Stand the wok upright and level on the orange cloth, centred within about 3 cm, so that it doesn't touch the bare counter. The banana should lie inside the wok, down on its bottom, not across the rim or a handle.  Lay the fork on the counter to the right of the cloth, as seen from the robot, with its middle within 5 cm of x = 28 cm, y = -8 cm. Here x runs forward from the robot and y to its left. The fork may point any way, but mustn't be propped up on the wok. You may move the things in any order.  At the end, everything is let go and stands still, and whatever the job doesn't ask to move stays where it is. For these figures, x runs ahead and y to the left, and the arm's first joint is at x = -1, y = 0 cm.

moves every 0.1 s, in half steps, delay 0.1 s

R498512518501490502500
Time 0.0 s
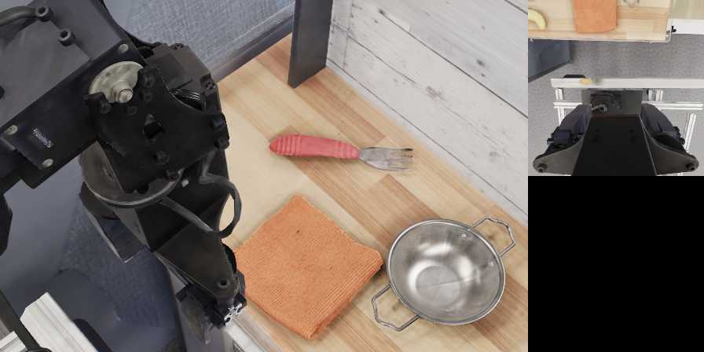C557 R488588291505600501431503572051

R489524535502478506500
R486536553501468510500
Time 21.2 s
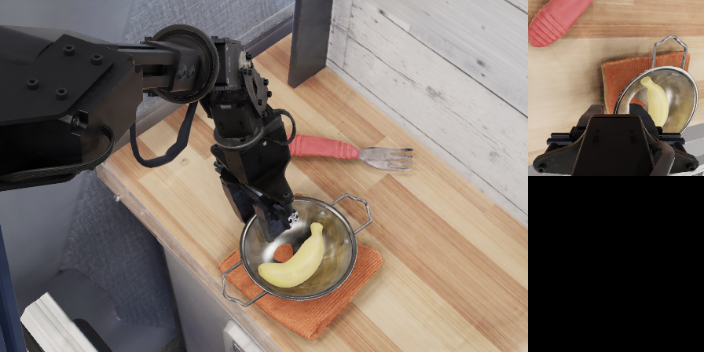C557 R499644332518596478439529573026

R503446520516536503520
R517462530516540505513
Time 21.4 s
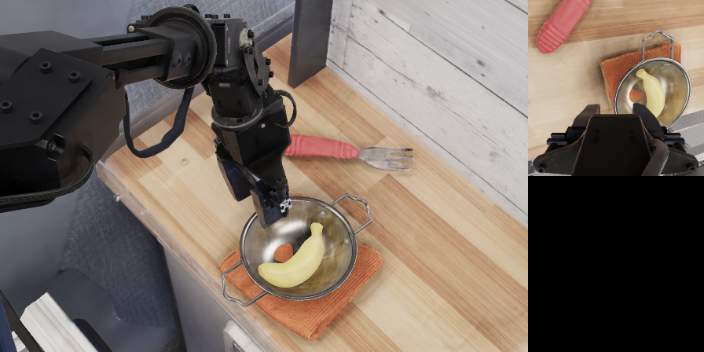C557 R498639334515597481447525581038

R524478538515540506500
R532492544514538504500
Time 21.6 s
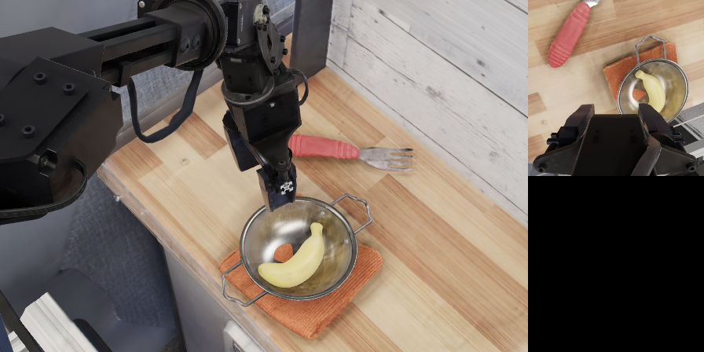C557 R501634339512598487462517591046

R533502548512538504500
R533508548511534507500
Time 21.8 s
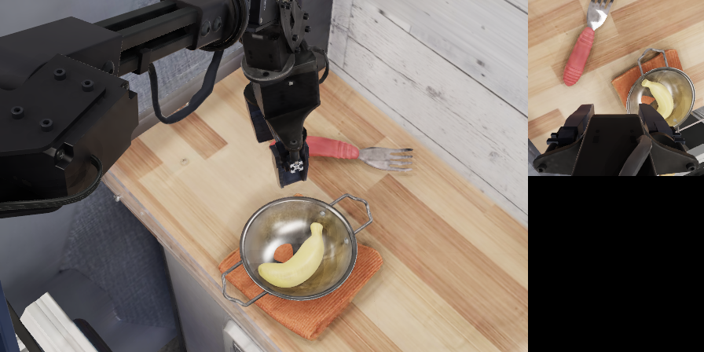C557 R504634344509599491474512596046

R531510542509528508500
R527510535506524506500
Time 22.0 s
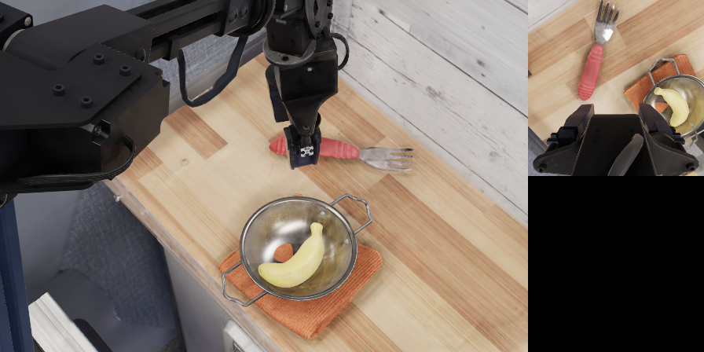C557 R506634347507599493481508598046

R518508521503516503500
R514510516503516503500
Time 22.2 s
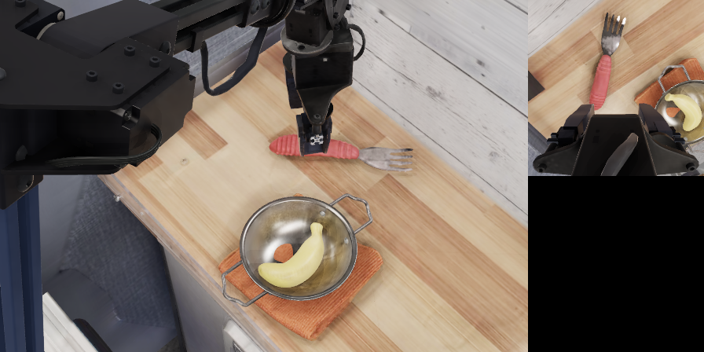C557 R509634351506600495487506599046

R511510515506520504500
R513512514506518504500
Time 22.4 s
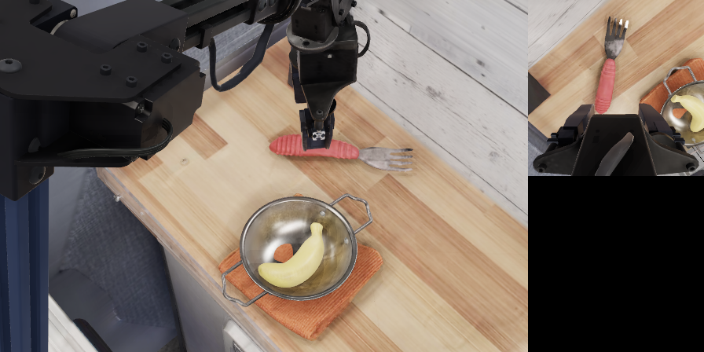C557 R510635352505600496493504600046

R513510513505516503500
R510508511503512503500
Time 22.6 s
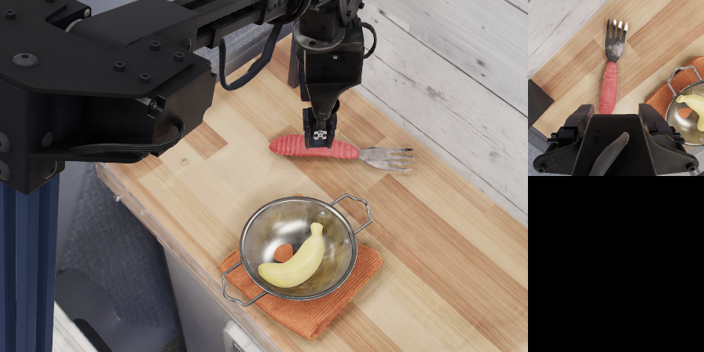C557 R511636353503600497500503600046

R508510510505510503500
R506512506505512503500
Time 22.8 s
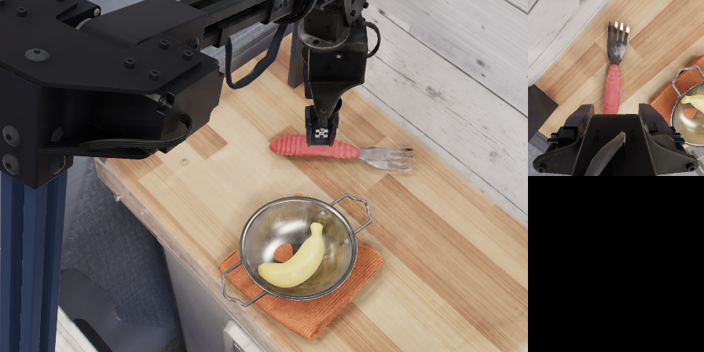C557 R511637354503600498501502600046

R506516506505512503500
R503514503503510503500
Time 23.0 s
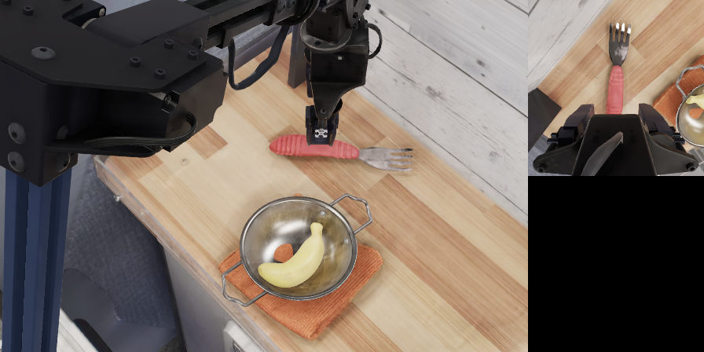C557 R512638355502600500506500600046

R504508501501506502500
R504504499
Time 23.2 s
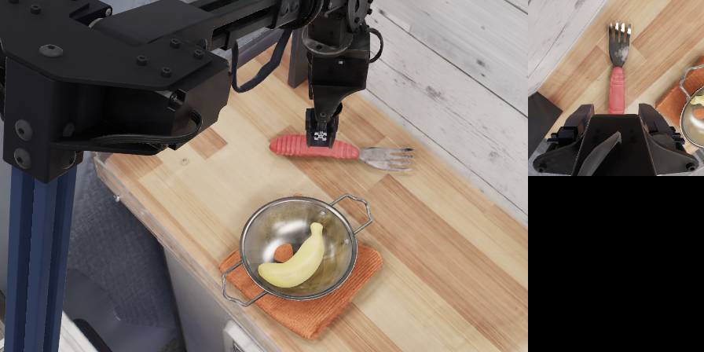C557 R512639355502600500507500600046

R502504499
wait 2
R503522501
R504538501
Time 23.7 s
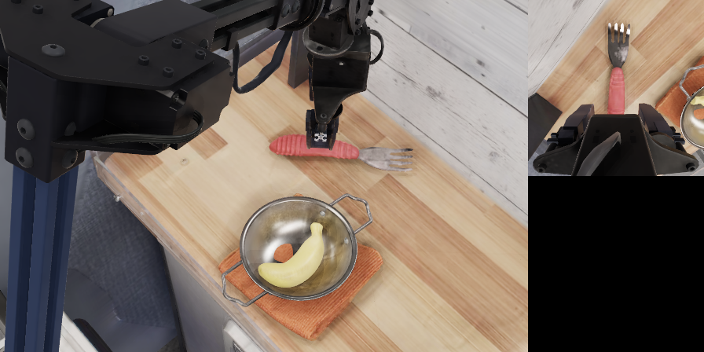C557 R512639355502600500508500600046

R499538498
R499530496
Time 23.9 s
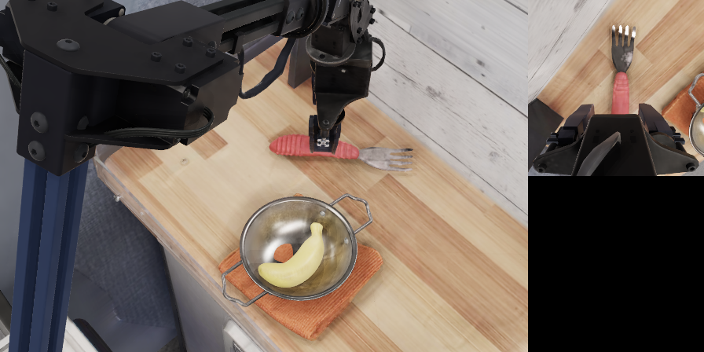C557 R513643356503600501508499600046

R499528496
R497526497
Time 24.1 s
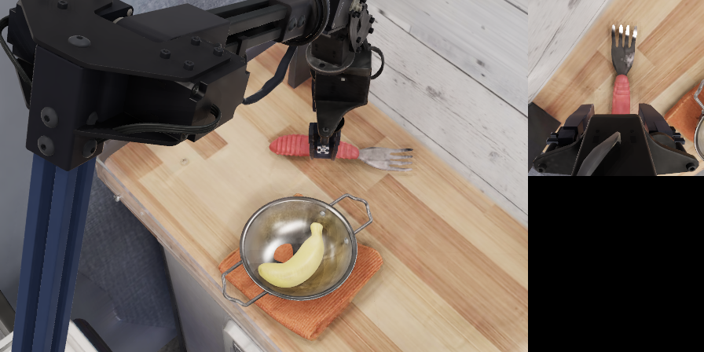C557 R513645356503600501508499600046

R497522497
R497516497
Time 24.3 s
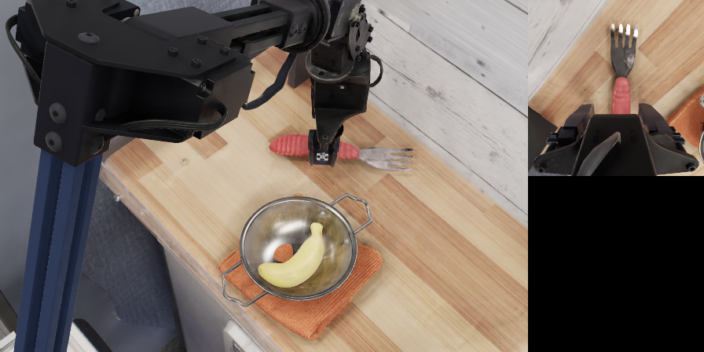C557 R513647356502600501508499600046

R497516499
R497518499
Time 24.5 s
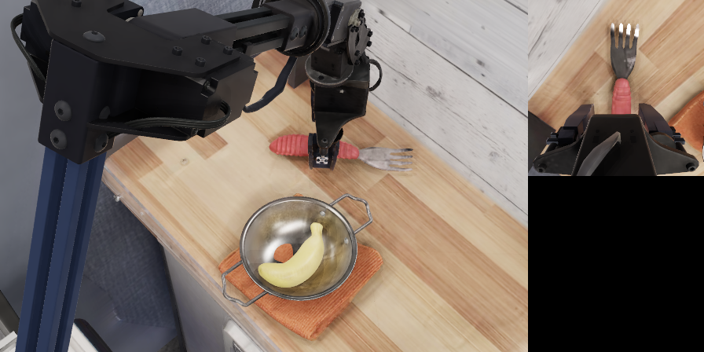C557 R513649356502600501508499600046

R497518497
R496514495
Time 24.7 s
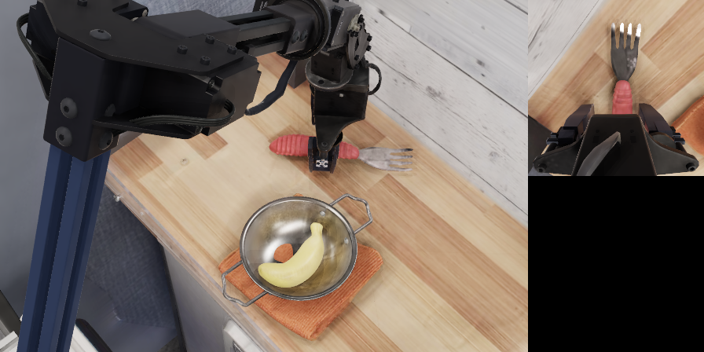C557 R513650356502600501508499600046

R497508497499502503460
R497504499501502502460
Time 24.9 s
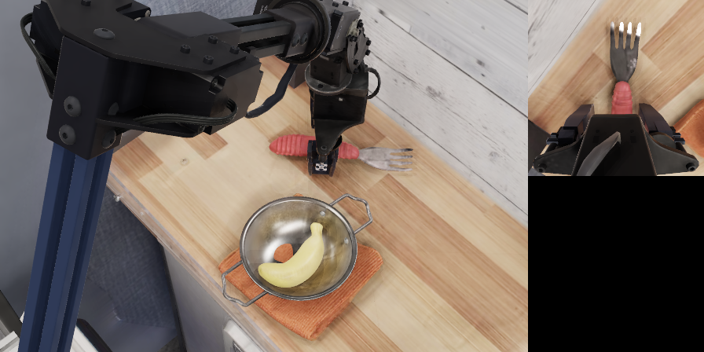C557 R513651356502600501508499600040

R499504496501500502467
R499504496500500500480
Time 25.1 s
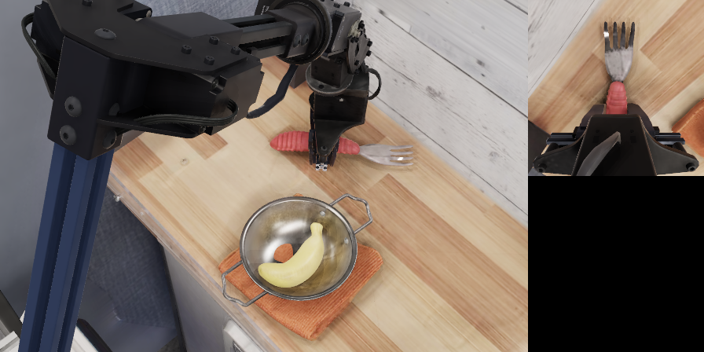C557 R513651356502600501509499600022

R497504497498500501480
R497504499498500501480
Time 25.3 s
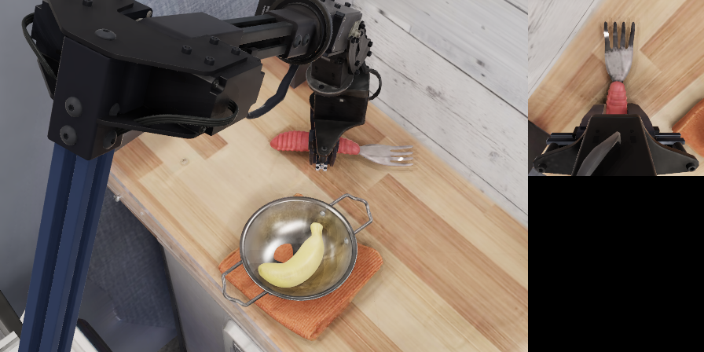C557 R513651356502600501509499600022

R497504499
R497504499
R497502499
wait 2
R499480498500496500490
R499456498500492500490
R503422495502486499490
R508396491504482499490
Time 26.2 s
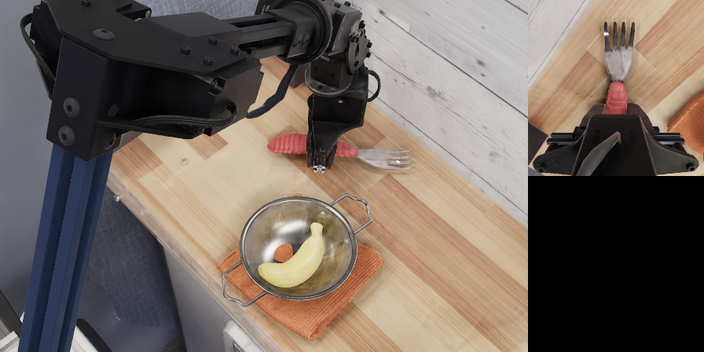C557 R512648354499600497506503600022

R517416469505482496490
R526448447505484496490
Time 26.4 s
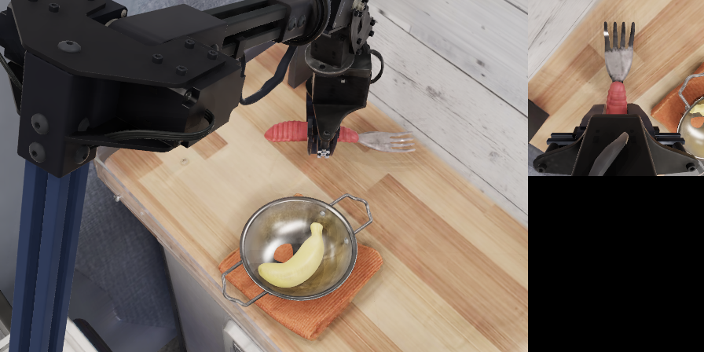C557 R512641353500600498500502600022

R526468432504486499490
R525478430504488499490
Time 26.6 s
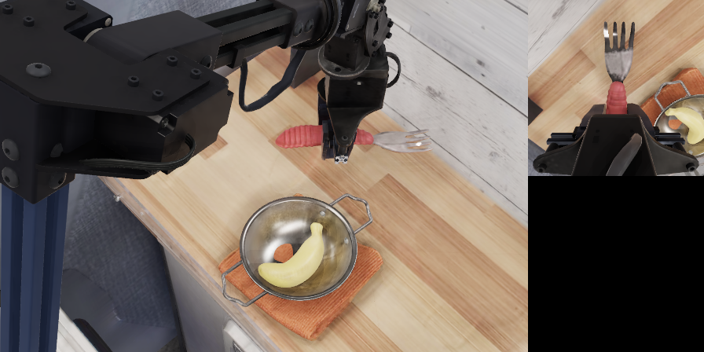C557 R515638347500600498495502600022

R524482435505490496490
R524486433503490497490
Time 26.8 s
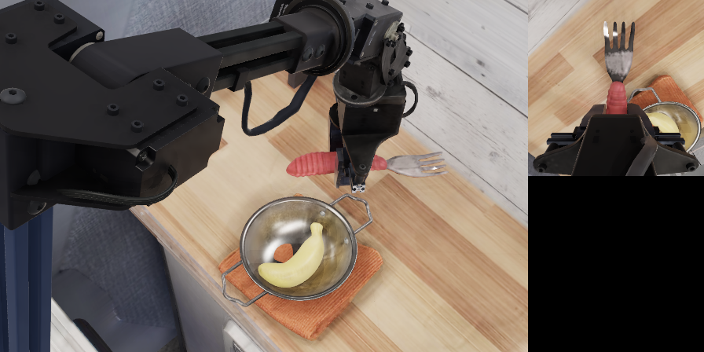C557 R517637339500600498491502600022

R517486458504494499490
R520486459505494496490
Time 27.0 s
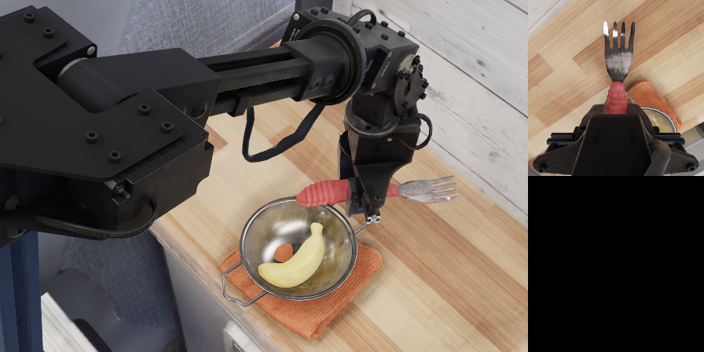C557 R519637333499600497488503599022

R522488446505488496490
R523490431504488499490
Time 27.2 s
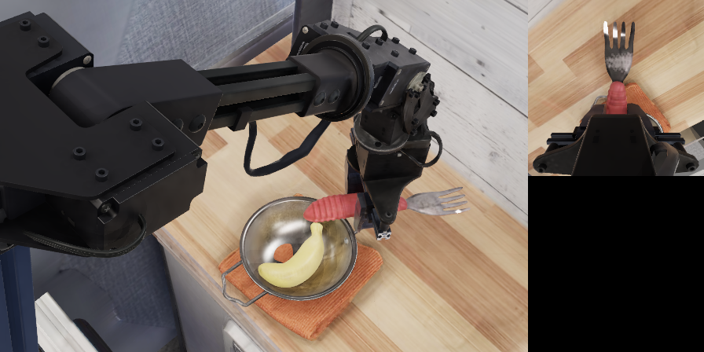C557 R520637329499600498484502599022

R519488458503494497490
R518494460503494497490
